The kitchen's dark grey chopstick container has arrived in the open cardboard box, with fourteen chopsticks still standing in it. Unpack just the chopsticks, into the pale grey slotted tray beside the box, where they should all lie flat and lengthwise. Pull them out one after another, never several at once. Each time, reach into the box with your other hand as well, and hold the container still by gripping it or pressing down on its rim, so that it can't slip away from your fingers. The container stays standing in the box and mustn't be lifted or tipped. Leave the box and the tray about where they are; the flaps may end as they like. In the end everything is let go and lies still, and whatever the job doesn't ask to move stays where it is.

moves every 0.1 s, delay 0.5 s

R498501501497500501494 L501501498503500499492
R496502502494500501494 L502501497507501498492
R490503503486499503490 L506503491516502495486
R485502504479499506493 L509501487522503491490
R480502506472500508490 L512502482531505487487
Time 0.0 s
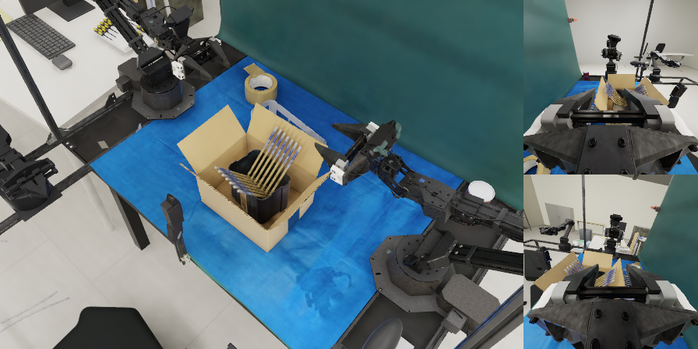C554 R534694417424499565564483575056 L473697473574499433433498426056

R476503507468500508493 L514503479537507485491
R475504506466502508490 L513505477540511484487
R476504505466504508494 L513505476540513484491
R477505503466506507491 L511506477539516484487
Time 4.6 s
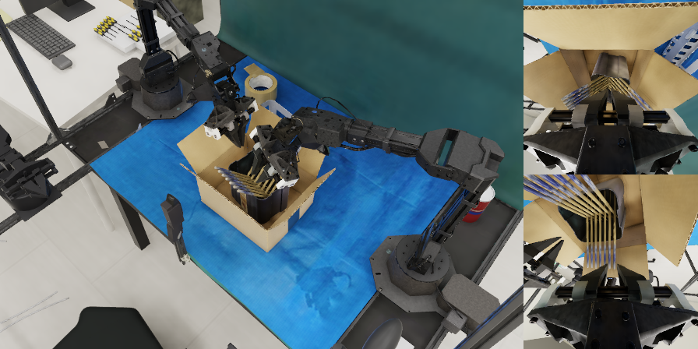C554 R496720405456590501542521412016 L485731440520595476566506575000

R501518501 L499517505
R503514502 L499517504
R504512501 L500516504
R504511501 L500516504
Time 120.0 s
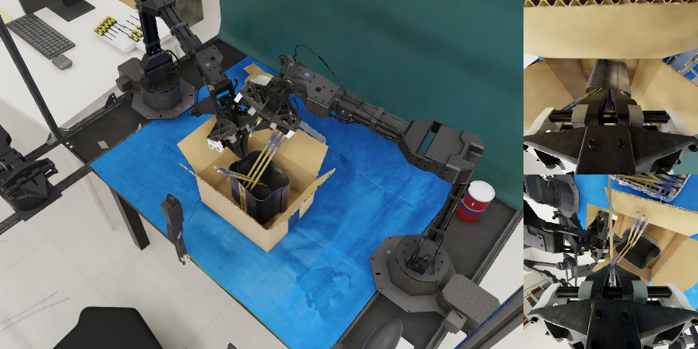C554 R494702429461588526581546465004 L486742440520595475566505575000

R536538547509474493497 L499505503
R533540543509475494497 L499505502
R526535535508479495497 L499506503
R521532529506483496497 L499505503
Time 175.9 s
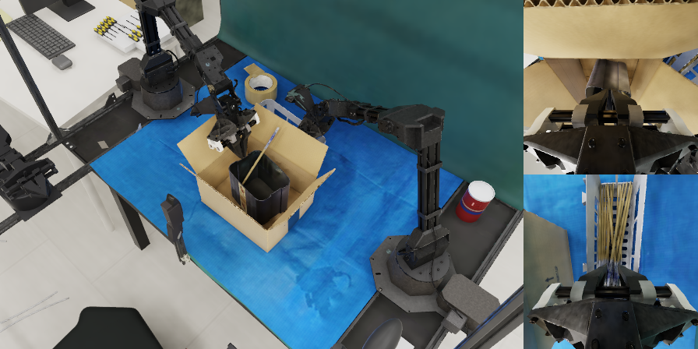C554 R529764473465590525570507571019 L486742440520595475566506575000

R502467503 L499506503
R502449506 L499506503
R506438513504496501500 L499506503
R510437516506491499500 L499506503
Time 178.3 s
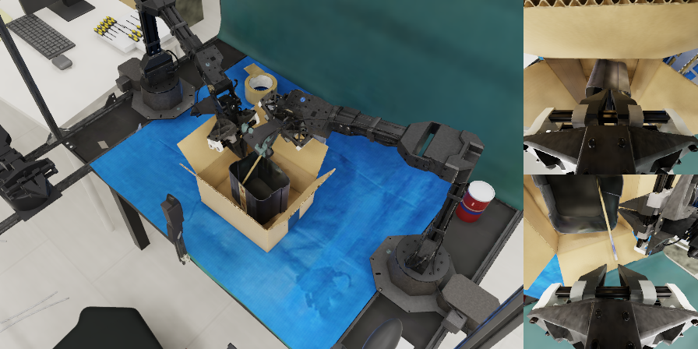C554 R511719443491587549431459559019 L486742440520595475566506575000

R501511509 L499506503
R503506507 L499506503
R504503506 L498506503
R504502505 L499506503
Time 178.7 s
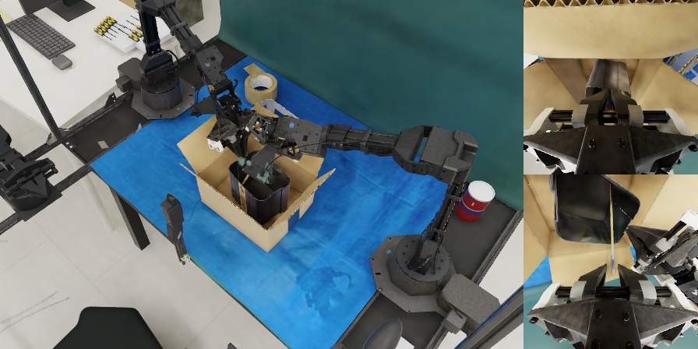C554 R505726440488582556416462538019 L486742440520595475566506575000

R504502505 L499506503
R504501504 L499506503
R503500503 L499506503
L499505503
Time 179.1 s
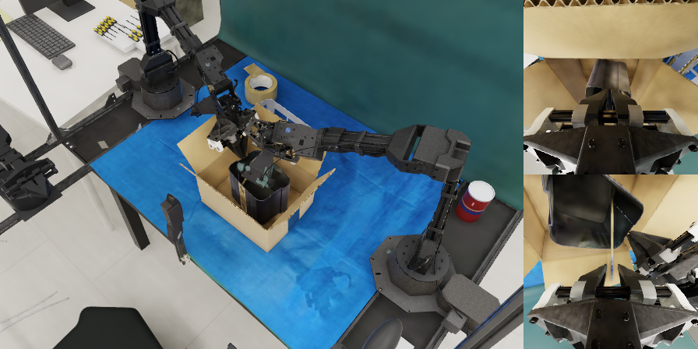C554 R504729441488581557414462535019 L486742440520595475566506575000

L499506503
L499505503
L499506503
L499506503
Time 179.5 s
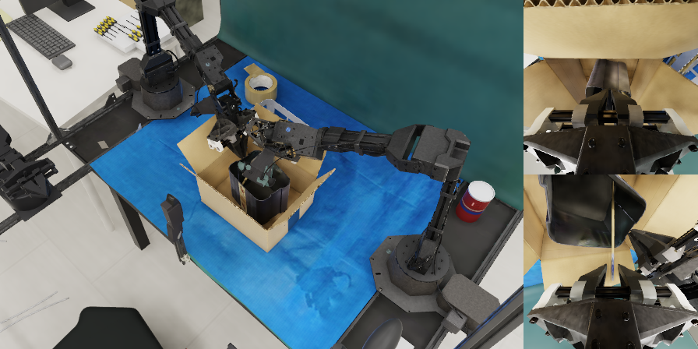C554 R505730442488581557414463536019 L486742440520595475566506575000

L499506503
L499505503
R499505505501501500500 L499505503
R498511509501502501500 L499506503
R497515513 L499506503
R497516514 L499506503
R497513511 L498506503
R497509509 L499506503
R497503505 L499506503
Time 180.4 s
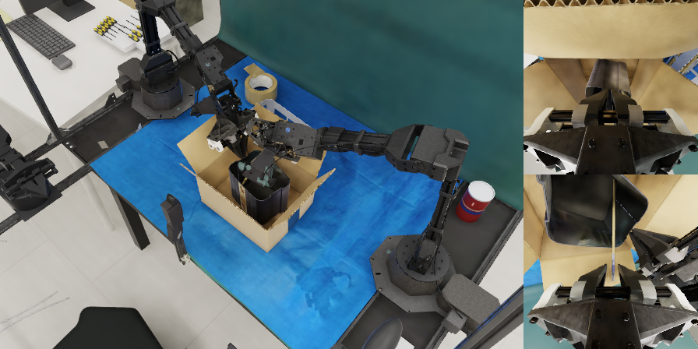C554 R505731443489581557414463536019 L486742440520595475566506575000

R497500503 L498506503
R497497502 L499506503
R498497501 L499506503
R497497502 L499506503
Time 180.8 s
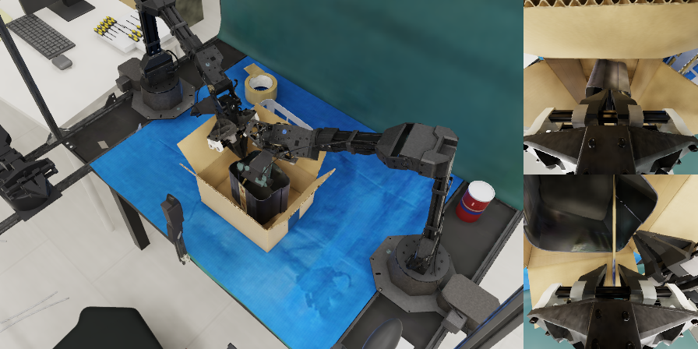C554 R504737447490581558415463537019 L486742440520595475566506575000

R498497501 L498506503
R499498501 L498506503
R499498501 L499505503
R499498501 L499506503
L499505503
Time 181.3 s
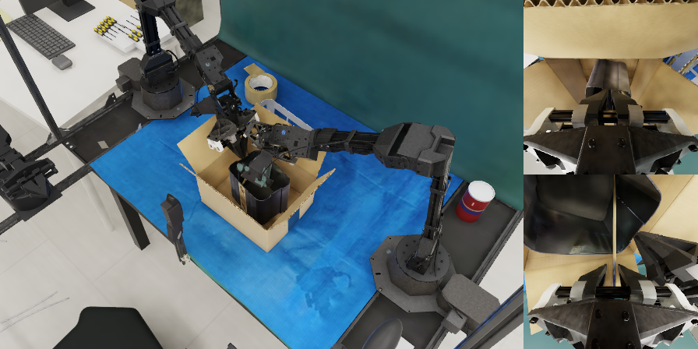C554 R504738447490581557415463537019 L486742440520595475566506575000

L499506503
L499506503
L499505503
L499506503
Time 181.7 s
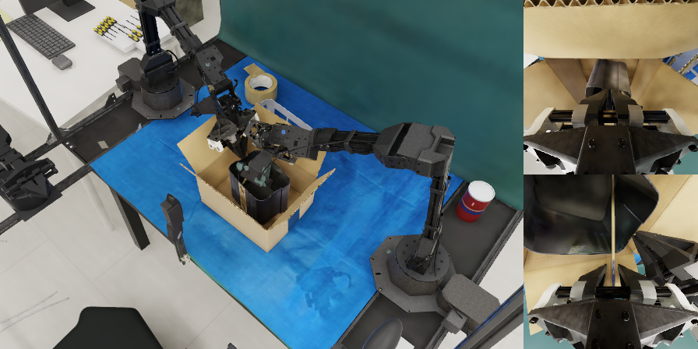C554 R504737448490581558415463537019 L486742440520595475566506575000

L499506503
L499506503
L499505503
L499506503
R500500500500500500480 L499506503
R500500500500500500480 L499506503
R500500500500500500492 L499505503
L499505503
L499506503
L499506503
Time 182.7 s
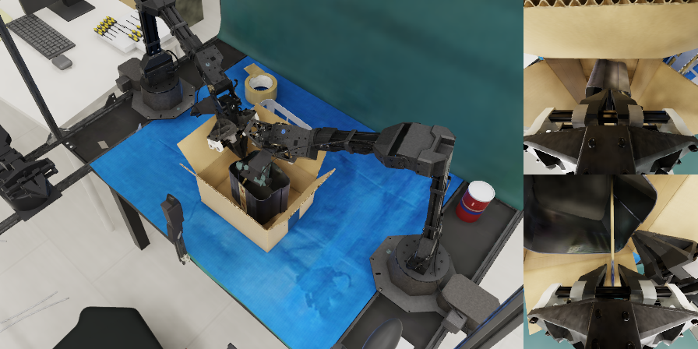C554 R504737448489581558415462537014 L486742440520595475566506575000

R502493502 L499506503
R505487503 L499505503
R511473507 L499506503
R516461510 L499506503
R521449511 L499506503
R523445509 L499506503
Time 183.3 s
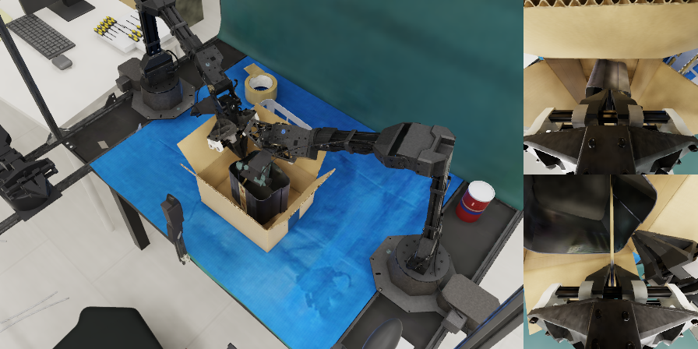C554 R504737448489581558415462537003 L486742440520595475566506575000

R531446506496505505497 L499505503
R536449502492509508497 L498506503
R544455504488516514497 L499506502
R549460506485521519497 L499506503
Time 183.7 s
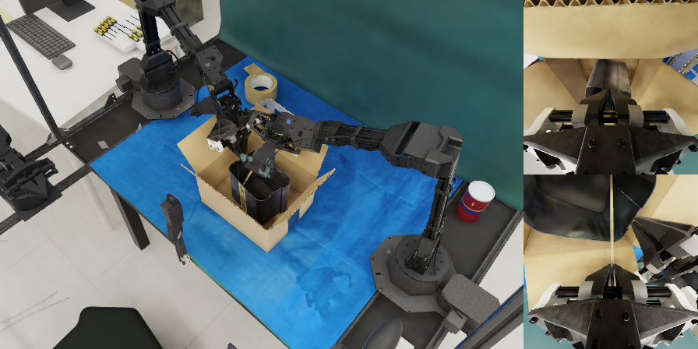C554 R507732449490582557414464537003 L486742440520595475566506575000

R548468508484524522497 L499506503
R545473509483525522497 L498506503
R538480510484526522497 L498506503
R533483510484527523497 L499505503
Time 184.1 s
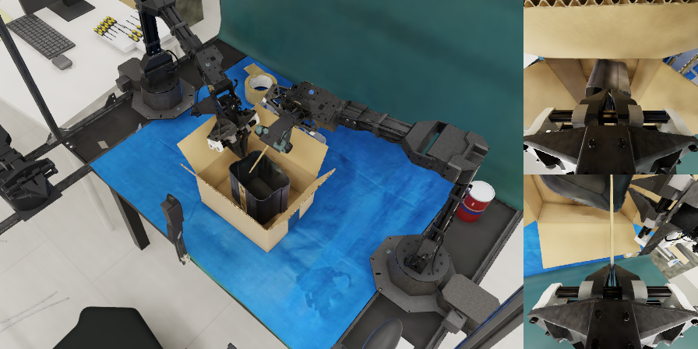C554 R518713452490584553420462546003 L486742440520595475566506575000

R520493512485528521497 L499506503
R510501513486529520497 L499506503
R496516515486531517497 L499506503
R488527517485531514497 L499506503
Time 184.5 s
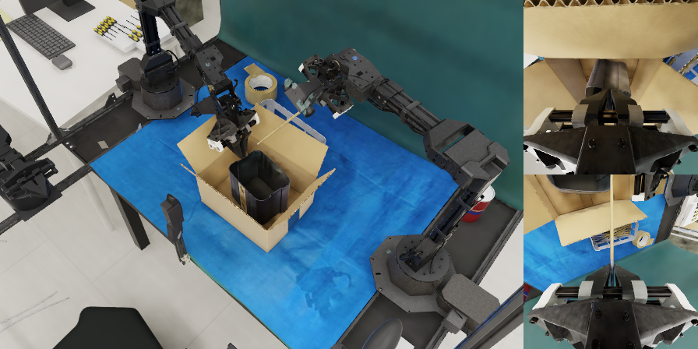C554 R534704455484590541443458570003 L486742440520595475566506575000

R483534518485532513497 L499506503
R482537518485532512497 L499506502
R481539517486532512497 L498506503
R479540517486531511497 L499506503
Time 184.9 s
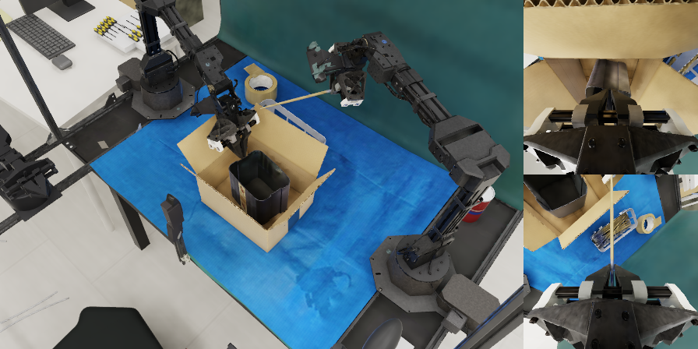C554 R544702460473591532489464593003 L486742440520595475566506575000

R480539516486530511497 L499506503
R479538514486529511497 L499506503
R481530512489524510497 L499506503
R482525510492520508497 L499505503
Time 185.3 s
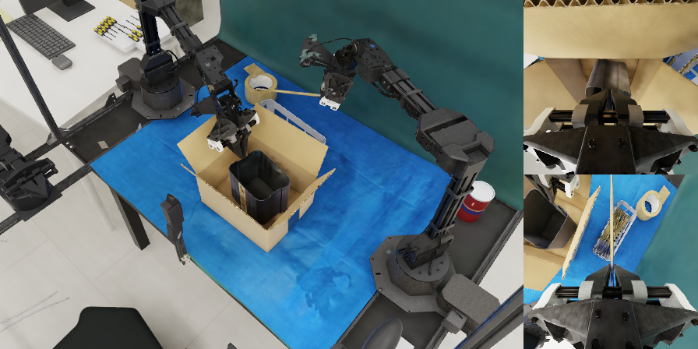C554 R540713466471592527533483593003 L486742440520595475566506575000

R486516506495513506497 L499506503
R488510503497508504497 L499505503
R490504501499504503497 L499505503
R492500500 L499506503
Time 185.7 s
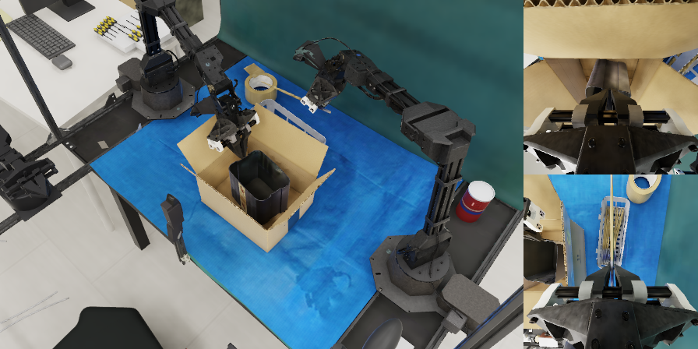C554 R535727472469592523567504574003 L486742440520595475566506575000

R493499499 L499506503
R493499498 L499506503
R494499498 L499506503
R494499499 L499505503
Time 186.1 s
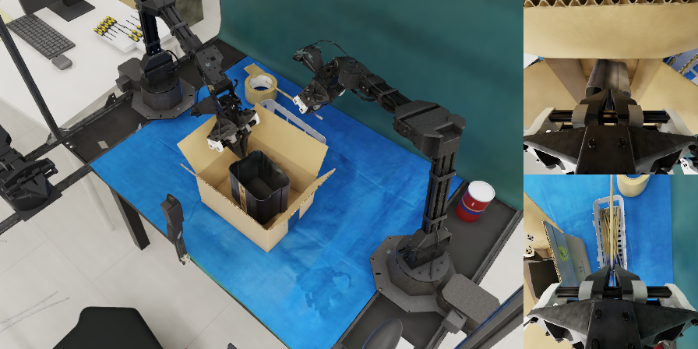C554 R532734474468592522578513561003 L486742440520595475566506575000

R495499498 L499506503
R497499499 L499506503
L499505503
L499506503
L499506503
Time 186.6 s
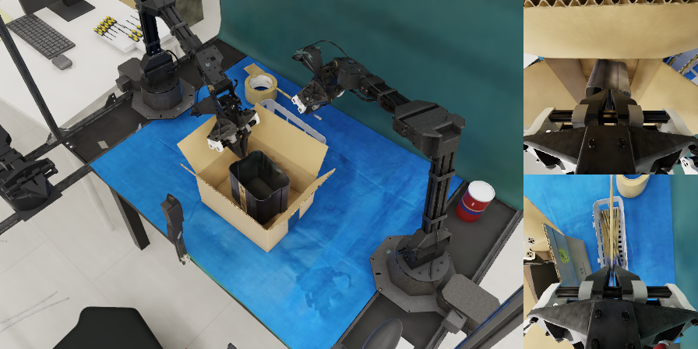C554 R532734474467592522579514560003 L486742440520595475566506575000

L499506503
L499506503
R500507500499499499497 L499504503
R501514498498499498497 L499503503
R502530496496499497497 L499499503
R503544493494498496497 L499495503
R503553492493498494497 L498486504
R501554492494498494497 L499477503
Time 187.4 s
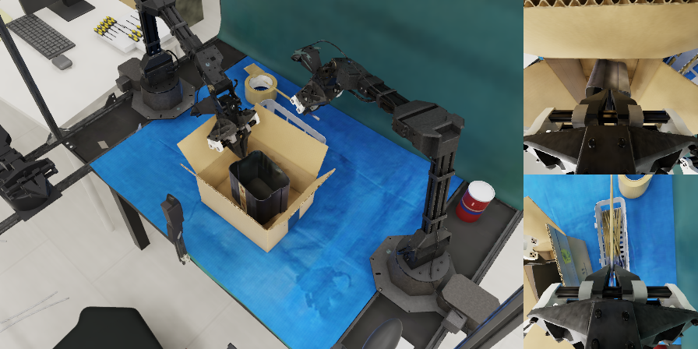C554 R530734474466592522578514560003 L486742440520595475566506575000

R500548493499499495497 L497460507
R500542494503499497497 L494447511497500498500
R500534495507499500497 L490441515497500498519
R501531496509499502497 L488442518497500498519
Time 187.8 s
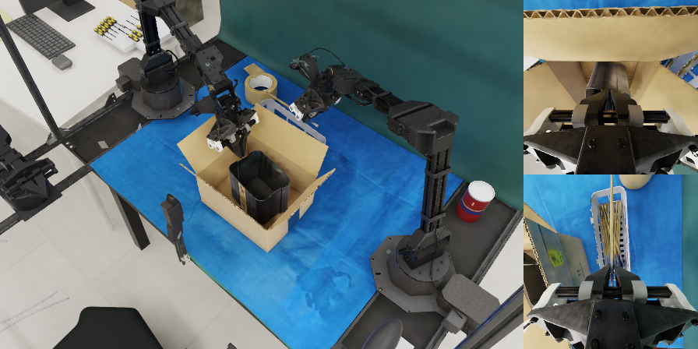C554 R531743473469593518579515560003 L485742441519596477566505575000

R502524496507499502497 L489446518497500498533
R502519496505499502497 L490450518498500498521
R503512495502499501514 L494462514498499498530
R503509495500500500513 L497471509498499498520
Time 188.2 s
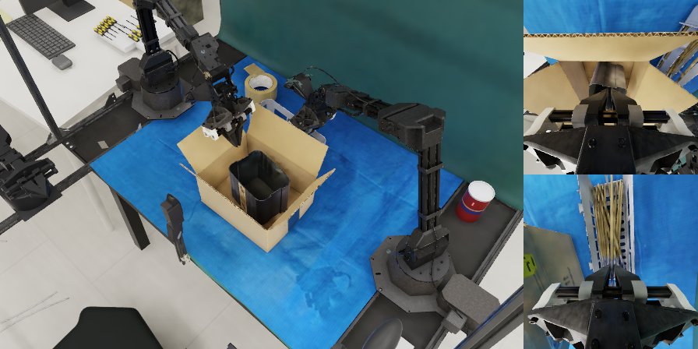C554 R530758472472594519579511561003 L482732445517596479566505575002

R504500495499500499510 L500482504498500498511
R504493496 L502487501
R505475497 L503490500
R505455500 L504491500
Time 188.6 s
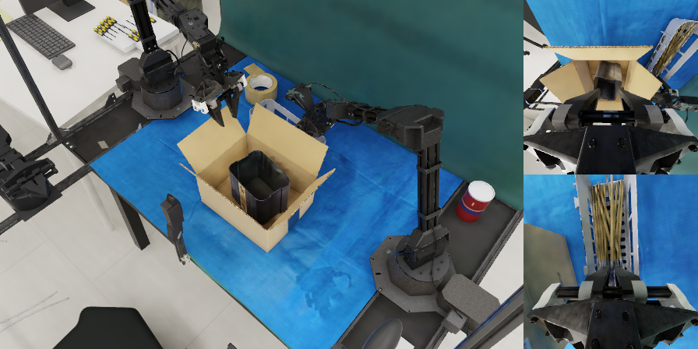C554 R529764473468591527578508562004 L477717451518596478566505575040

R509437508 L504491500
R514432513 L504491500
R521431507502500500514 L502493500
R526433500502501500514 L501495499
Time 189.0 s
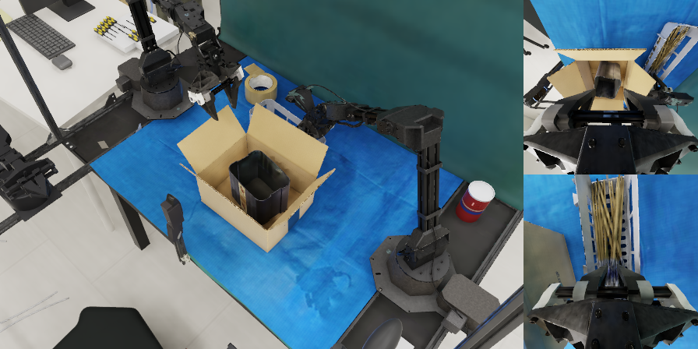C554 R529765472469591527578508562015 L476714453518596478566505575055

R524440496502501500522
R520448495501501500515
R516463497501501500522
R513473498501501500515
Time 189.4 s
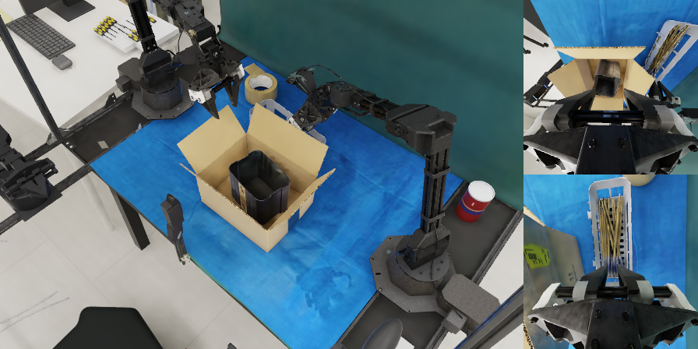C554 R531747473469592525576509564018 L477712453519595477566505575055

R509484500501501500508
R508489501
R507492501
R506493502
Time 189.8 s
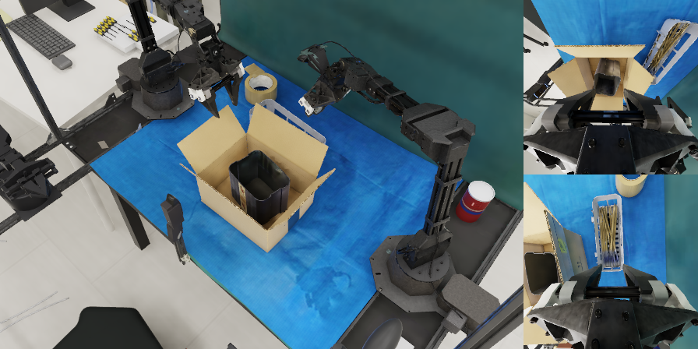C554 R536731472469592525576508564041 L477711453519595476566505575055

R506493502
R506493502
R505495502
R503497501
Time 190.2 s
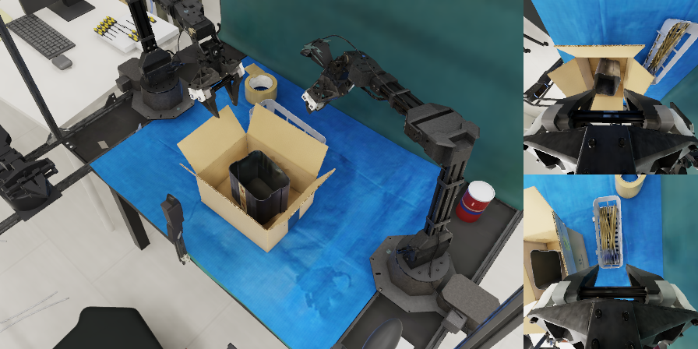C554 R538726471469592525576508564055 L477711453519595476566505575055

hold
hold
hold
hold
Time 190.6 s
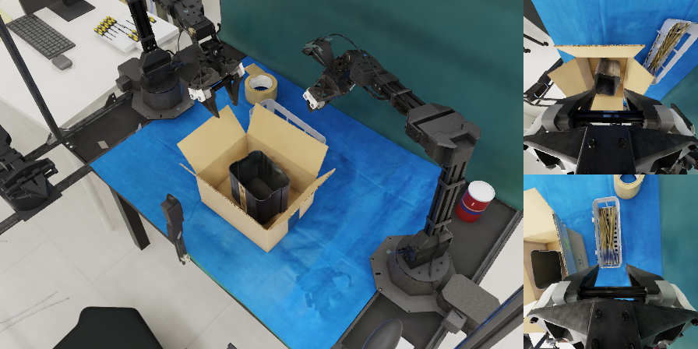C554 R538725471469592525577508564055 L477711453519595476566505575055

hold
hold
hold
hold
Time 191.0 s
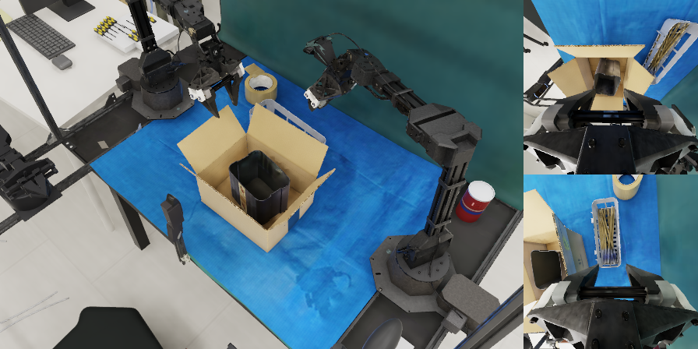C554 R539724471469592526577508563055 L477711453519595476566505575055

hold
hold
hold
hold
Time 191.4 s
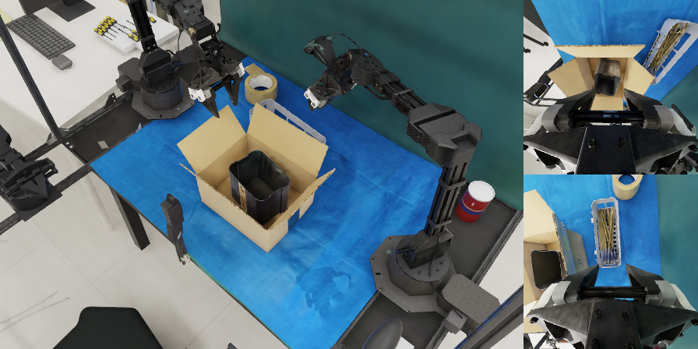C554 R539724471469591526577508563055 L477711453519595476566505575055

hold
hold
hold
hold
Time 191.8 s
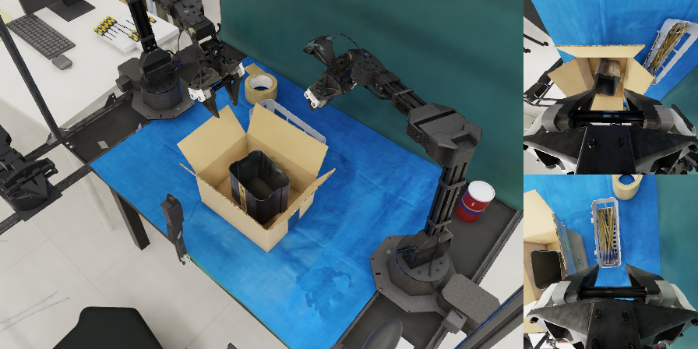C554 R539724471469591526577508563055 L477711453519595476566505575055

done
